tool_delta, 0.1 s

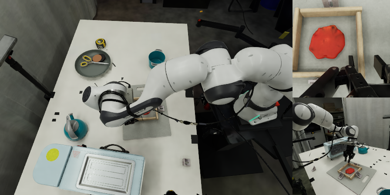R -59 871 350, 53 85 4, 9 -1 -100, 39. Camera 930, 0 88 48, 100 0 0

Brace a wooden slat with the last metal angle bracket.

R536520486500496502533
